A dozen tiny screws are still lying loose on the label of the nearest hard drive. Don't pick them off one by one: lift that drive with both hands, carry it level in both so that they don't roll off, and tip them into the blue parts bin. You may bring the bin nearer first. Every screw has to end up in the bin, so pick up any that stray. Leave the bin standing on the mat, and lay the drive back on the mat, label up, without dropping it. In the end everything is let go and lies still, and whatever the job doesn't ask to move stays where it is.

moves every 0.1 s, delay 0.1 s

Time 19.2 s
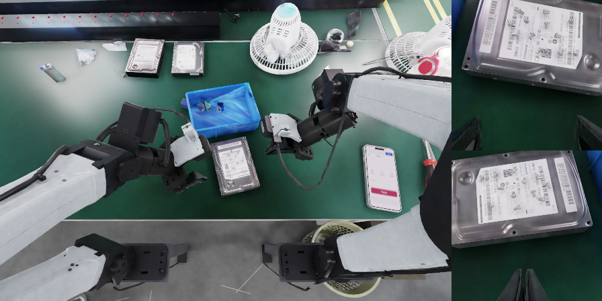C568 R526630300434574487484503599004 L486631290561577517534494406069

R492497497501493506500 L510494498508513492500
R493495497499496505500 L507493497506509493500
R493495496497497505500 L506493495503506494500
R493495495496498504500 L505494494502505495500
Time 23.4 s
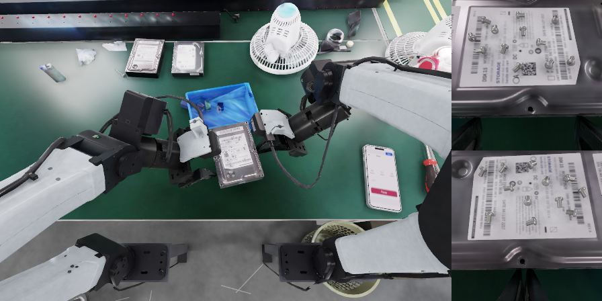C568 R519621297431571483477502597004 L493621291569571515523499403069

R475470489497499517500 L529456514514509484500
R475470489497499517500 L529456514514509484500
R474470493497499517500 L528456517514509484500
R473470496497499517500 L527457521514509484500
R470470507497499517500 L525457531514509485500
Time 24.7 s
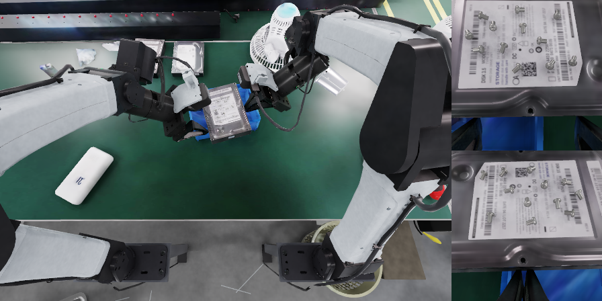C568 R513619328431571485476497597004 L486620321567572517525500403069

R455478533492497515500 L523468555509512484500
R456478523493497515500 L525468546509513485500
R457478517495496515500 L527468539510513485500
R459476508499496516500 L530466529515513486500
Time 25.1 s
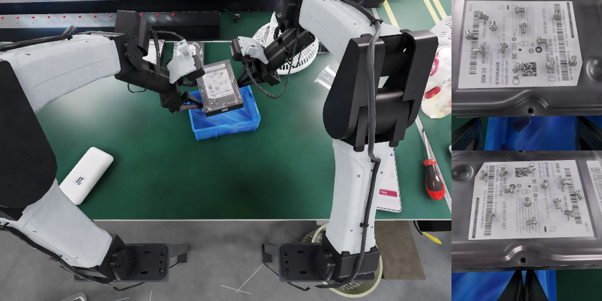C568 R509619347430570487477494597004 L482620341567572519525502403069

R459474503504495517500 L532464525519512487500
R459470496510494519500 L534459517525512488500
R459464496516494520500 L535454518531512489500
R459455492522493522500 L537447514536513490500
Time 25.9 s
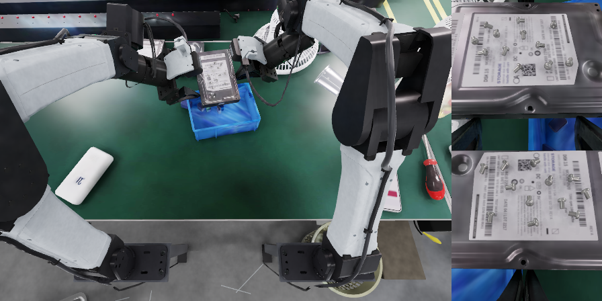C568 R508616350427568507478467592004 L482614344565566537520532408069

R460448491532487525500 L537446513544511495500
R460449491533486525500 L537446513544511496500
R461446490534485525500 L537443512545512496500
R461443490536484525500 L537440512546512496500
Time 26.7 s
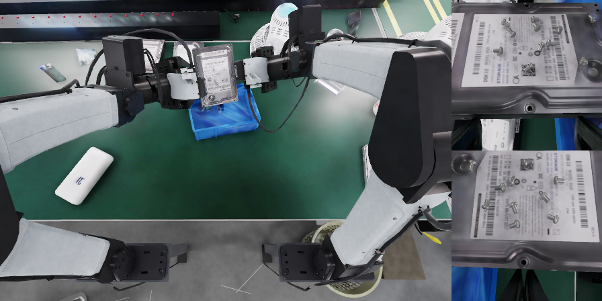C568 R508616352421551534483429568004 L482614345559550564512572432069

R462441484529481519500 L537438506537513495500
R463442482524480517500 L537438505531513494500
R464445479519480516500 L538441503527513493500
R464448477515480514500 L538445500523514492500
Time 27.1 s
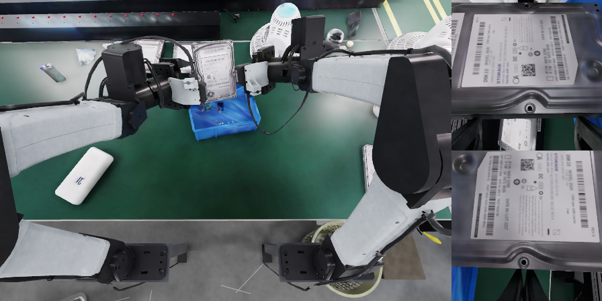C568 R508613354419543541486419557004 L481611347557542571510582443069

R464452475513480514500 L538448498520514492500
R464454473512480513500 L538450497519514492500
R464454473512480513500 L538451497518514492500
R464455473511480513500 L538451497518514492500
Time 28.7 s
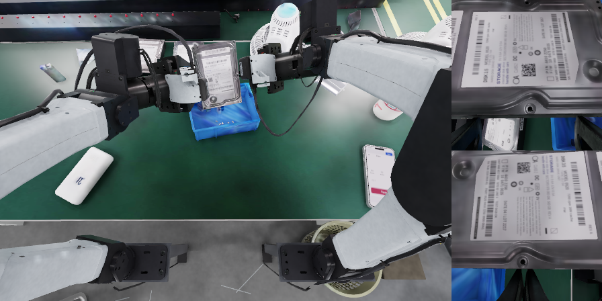C568 R511608340421555527483438577004 L484606334559554560515566426069

R484488415478487509500 L546478439486513481500
R486489416478488509500 L546478440486513481500
R488490418477489509500 L546478442487513480500
R488491421477491509500 L545477445487512480500
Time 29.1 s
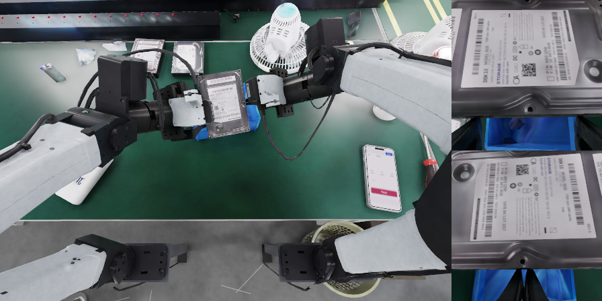C568 R514612321423563513481459589004 L488611315561564547518546413069

R489492423477492509500 L545477447487512479500
R488492432476493509500 L543476455487511478500
R487491441476494509500 L542475464487511477500
R485500454477495509500 L539483477488511477500
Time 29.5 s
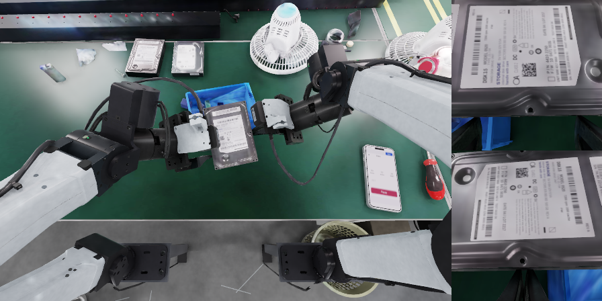C568 R517616304426567497479481596004 L491617298563570532522524405069

R484512462478496509500 L538491487490511477500
R482521471481496510500 L537498496495511478500
R482526479485497510500 L537500505500511478500
R481520486492497511500 L536491513508510478500
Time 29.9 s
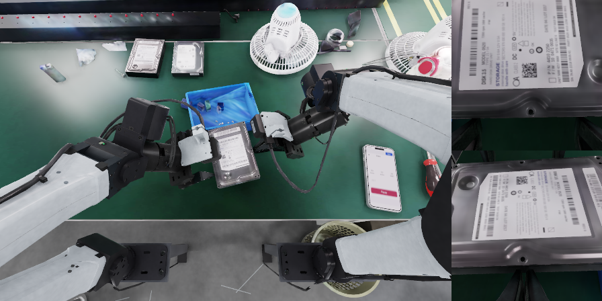C568 R518624297427567485479499598004 L491627291565574518523504403069

R481514491497498511500 L536483519513510478500
R481508494500498511500 L536475522517509478500
R482506494500498511500 L536471523517509478500
R483504494500498510500 L534470522516509480500
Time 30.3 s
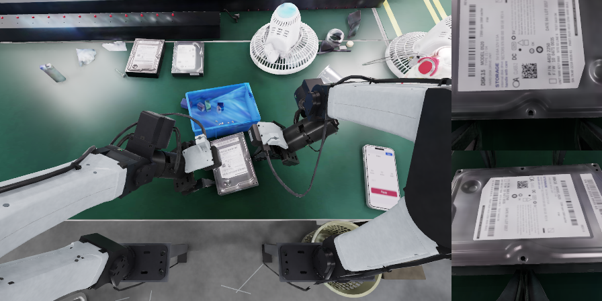C568 R518633296428567482478503598004 L492637290566574514523498403069

R485504495500498509500 L532470521515508481500
R486503494500498508500 L530471519514508482500
R488504494500498507500 L528474518513507484500
R488503494500498507500 L527475517512507485500
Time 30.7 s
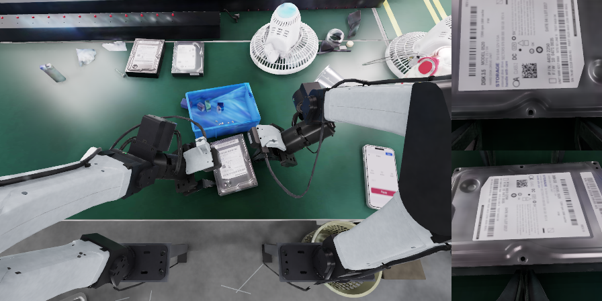C568 R518636296428567482478502598004 L492639290566573515524498403069

R489502494499498507500 L526478516511507486500
R488498493499498507500 L525478515511507486500
R487495493499498508500 L525478515511507487500
R486492493499499509500 L524478515511506488500
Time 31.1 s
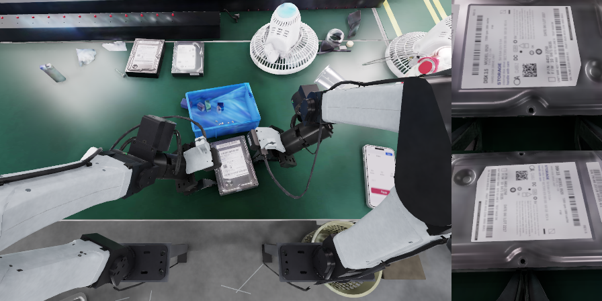C568 R519638297430569482478503598004 L492639291568572515523498403069

R486492493499499509500 L524478515511506488500
R486492492499499509500 L524478515511506488500
R486492492499499509500 L524478514511506488500
R486492492499499509500 L524478515511506488500
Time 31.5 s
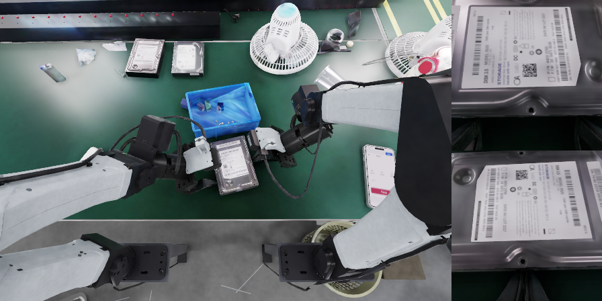C568 R519639297430569483478502598004 L492639291568572515523498403069

R486491492499499509500 L524478515511506488500
R486490492499499509500 L524478514511506489500
R486490492498499509500 L524478514511506489500
R491494494499499506500 L517486510507505492500
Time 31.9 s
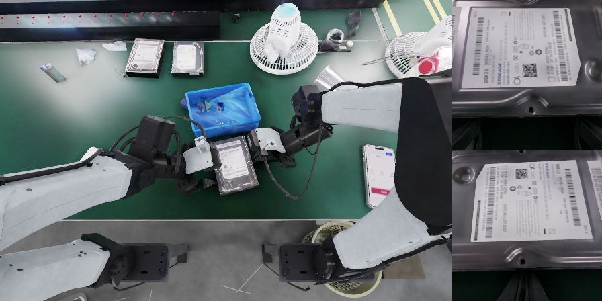C568 R519639297430569483478502598004 L492639291568571515523498403069

R496498496500499502500 L510494507504503496500
R502499499501499500500 L503497504502501498500
R509500501502500498500 L497501500500500500500
R515494503502500497540 L490496499500500502500
R520489504502500496540 L485490496500501503500
R522473507503499494540 L482475494499501505500
R521460506503499493526 L483464493497502507500
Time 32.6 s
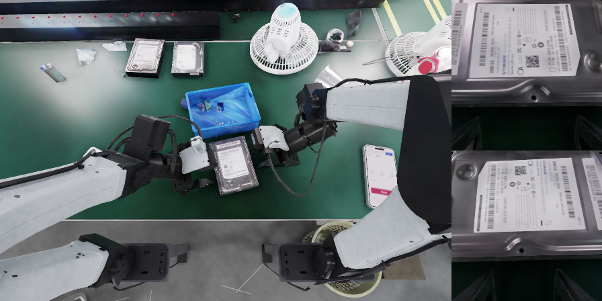C568 R522636298430570483478502598052 L488636290567572517524500403069

R519452514503498492517 L485455494496502509500
R518451519502499491505 L484455492494501511500
R516464525499499491500 L484469487492500512500
R515476525497499491500 L484481486492500511500
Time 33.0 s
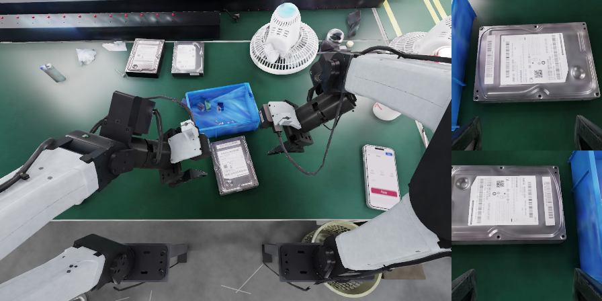C568 R525620308434574488478495597070 L486619292564574517522504403069

R513489520495499492500 L486492487492500510500
R512499517495500493500 L489497491494499508500
R511501515496500493500 L493498496497499506500
R510502515498500494500 L495499499499499504500
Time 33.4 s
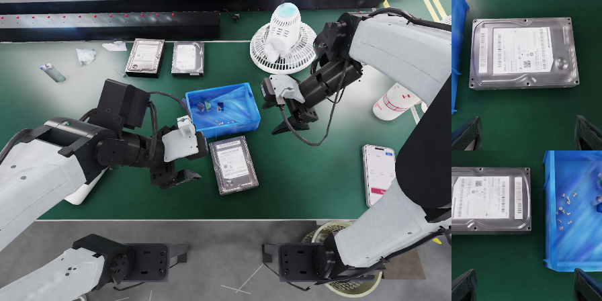C568 R527616317436576486477498597070 L484617288560579512522498402069

R509502514498500494500 L496498501500499503500
R509503511498500494500 L497497502500499503500
R508503509498500495500 L497497502501499503500
R507504507499500495500 L498497503
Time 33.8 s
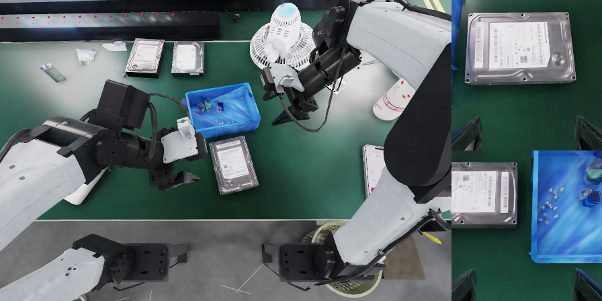C568 R527615322438577486476499597070 L483617288559580512522498403069

R507505506499501495500 L499498502
R507505507499501495500
R507505509499501495500
R507505507499501496500
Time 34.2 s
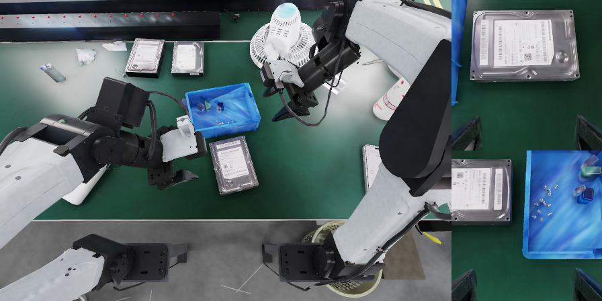C568 R528615324439578486476499597070 L482617289557581513523499403069

R507505503498501496500
R507505500498501496500
R506505500499501496500
R506505500499501496500
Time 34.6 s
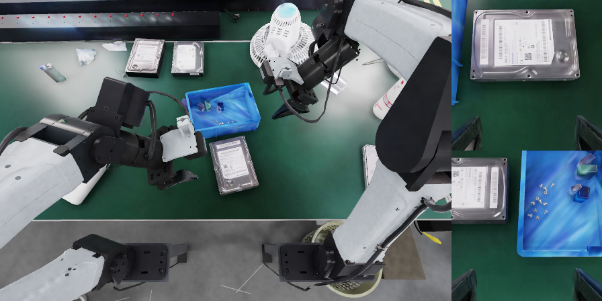C568 R528615325439578486476499597070 L482617289557581513523499403069

R507505500499501496500
R506505500499501497500
R504504500
R502503500
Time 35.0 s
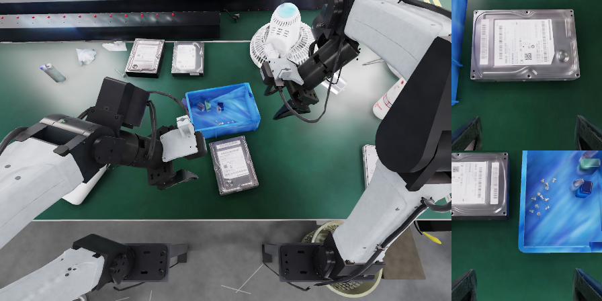C568 R529615325441580486477500597070 L482617289557581513523499403069

R501502500
hold
hold
hold
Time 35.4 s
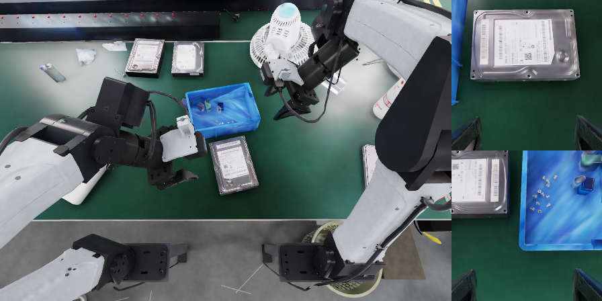C568 R529616325442580485477501597070 L482617289557581513523499403069

hold
hold
hold
hold
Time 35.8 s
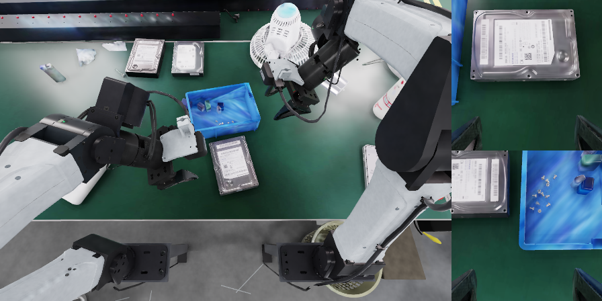C568 R529616325442580486477501597070 L482617289557581513523499403069

hold
hold
hold
hold
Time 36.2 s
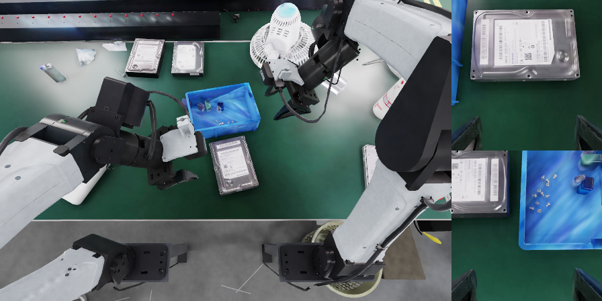C568 R529616325442580486477501597070 L482617289557581513523499403069

hold
hold
hold
hold
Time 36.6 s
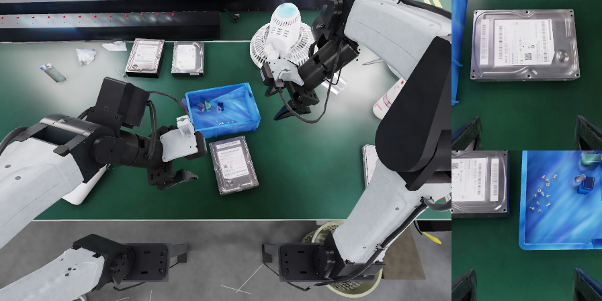C568 R529616325442580486477501597070 L482617289557581513523499403069

done
